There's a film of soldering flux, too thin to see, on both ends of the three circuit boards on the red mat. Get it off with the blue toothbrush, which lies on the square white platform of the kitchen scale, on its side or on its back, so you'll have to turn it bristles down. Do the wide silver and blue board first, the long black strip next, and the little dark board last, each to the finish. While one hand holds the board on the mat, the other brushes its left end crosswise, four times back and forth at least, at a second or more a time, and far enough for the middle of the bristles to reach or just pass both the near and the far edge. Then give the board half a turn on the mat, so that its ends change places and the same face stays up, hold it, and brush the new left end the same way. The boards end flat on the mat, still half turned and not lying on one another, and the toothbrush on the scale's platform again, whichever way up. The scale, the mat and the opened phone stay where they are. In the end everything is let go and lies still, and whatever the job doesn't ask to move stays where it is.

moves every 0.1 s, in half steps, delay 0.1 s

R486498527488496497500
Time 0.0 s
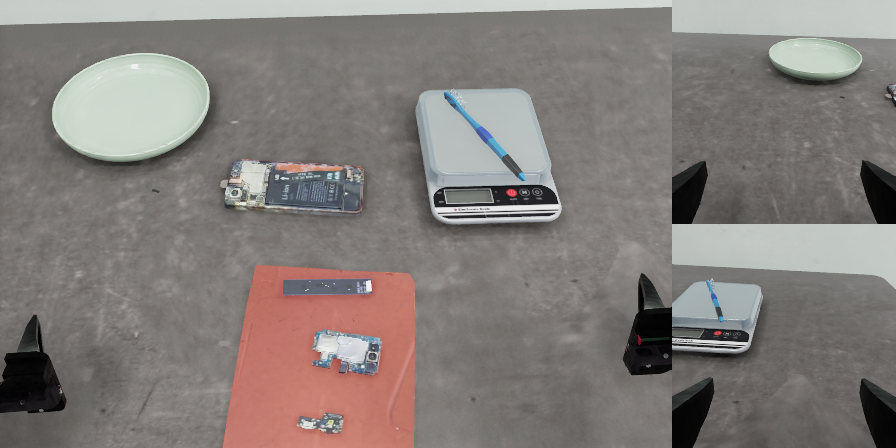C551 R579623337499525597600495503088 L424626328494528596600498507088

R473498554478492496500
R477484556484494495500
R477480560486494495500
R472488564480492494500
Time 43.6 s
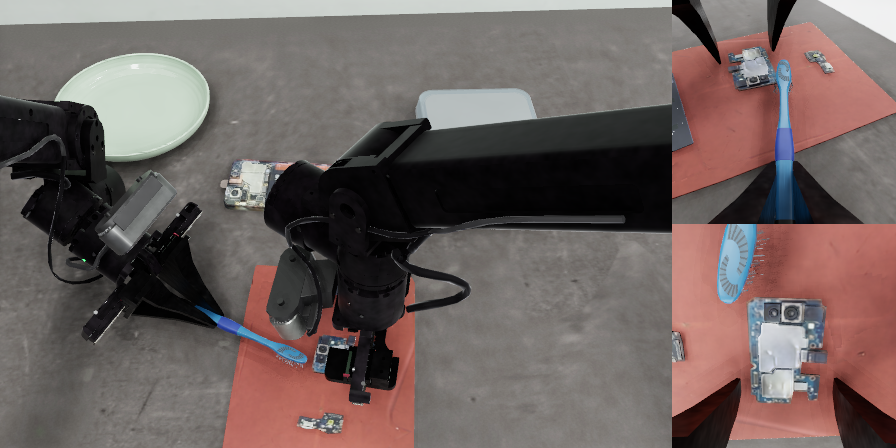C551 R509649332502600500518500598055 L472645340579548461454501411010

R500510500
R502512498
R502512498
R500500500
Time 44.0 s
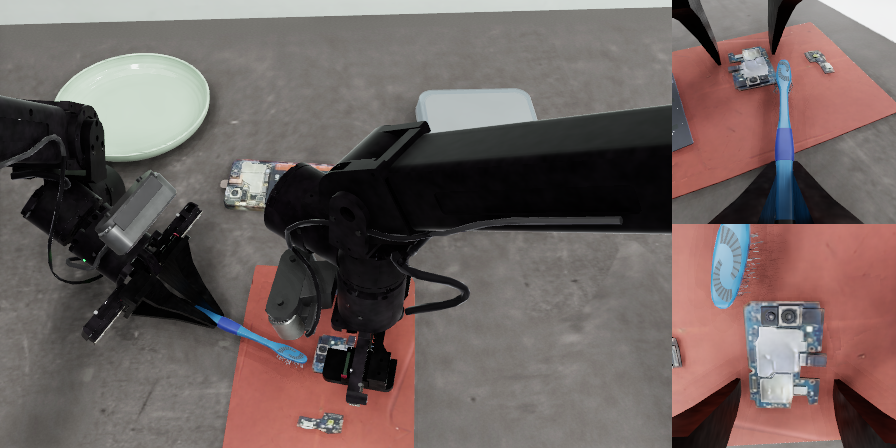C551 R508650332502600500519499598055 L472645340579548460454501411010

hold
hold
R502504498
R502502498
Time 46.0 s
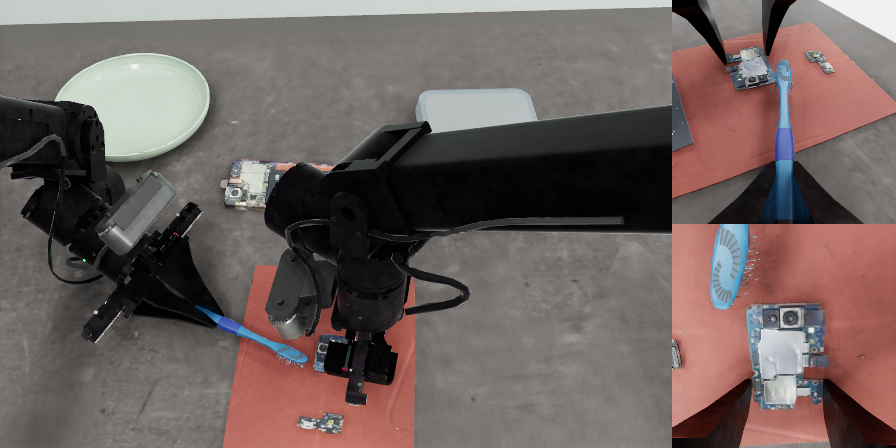C551 R508650332501600500520500598042 L472645340579548461454501411010

R502504498
R500504500 L512500519
L523500534
L525502534
L520506522
L517506516
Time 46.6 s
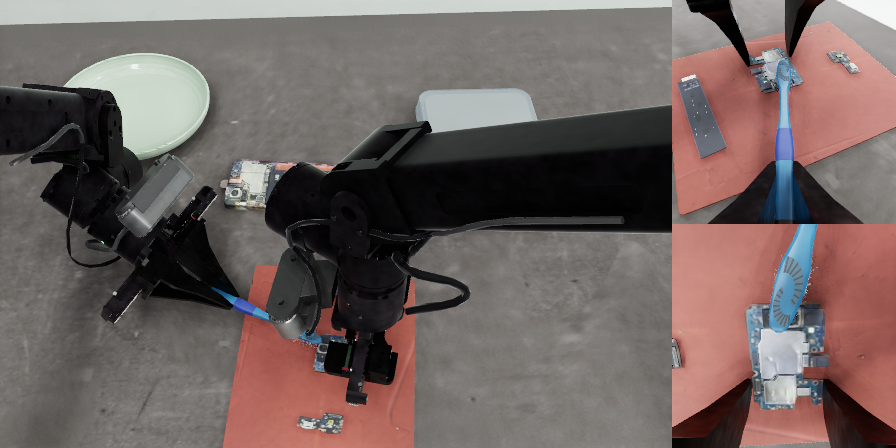C551 R508650332501600500520500598042 L476644346579548461454503411010

L517506512
L513504511
L507504507
L508508505
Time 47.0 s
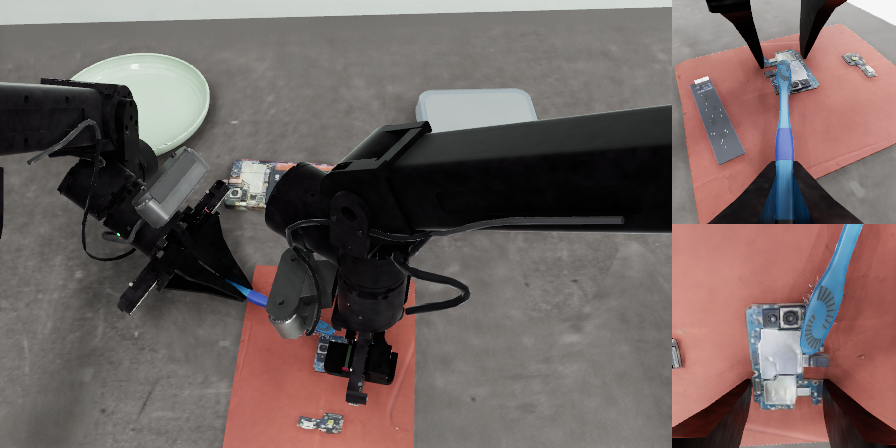C551 R508650332501600500520500598042 L479645348578548461454502411010

L512512505
L514514505
L512512505
L506508505
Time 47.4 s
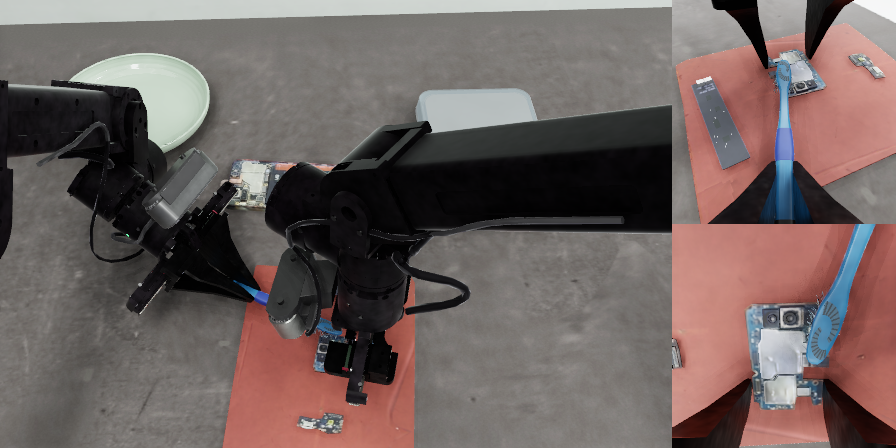C551 R508650332501600500520500598042 L481646348578548460454502411010

L502506504502500502491
L500504504
L500506502502500504491
L498504502503500506491
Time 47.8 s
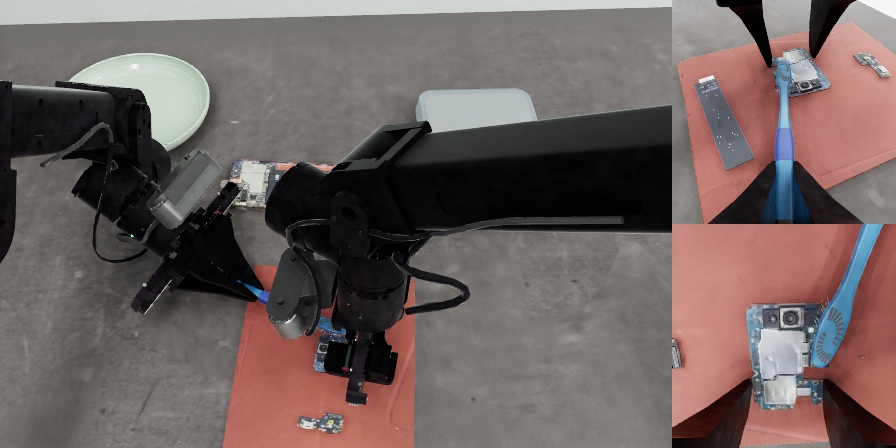C551 R508650332501600500520500598042 L481646349578548461455502411010

L498504502503500508491
L498504500503502506491
L498504500503500506491
L498504500503500506491
